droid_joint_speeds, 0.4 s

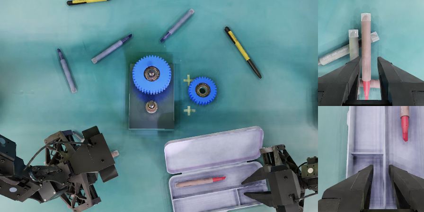R joints 49 4 63 62 -28 -29, -174 -204 16, -13 67 -73, 98 19 -1, 16. L joints -31 7 36 33 39 -80, -127 127 43, 18 -35 -92, -91 -42 -1, 17. Camera -160 5 804, 21 -2 -98, 0 -100 2

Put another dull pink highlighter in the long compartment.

[0.00, 0.00, 0.00, 0.00, 0.00, 0.00, 0.75, -0.02, 0.05, 0.03, 0.06, -0.06, -0.09, 0.75]
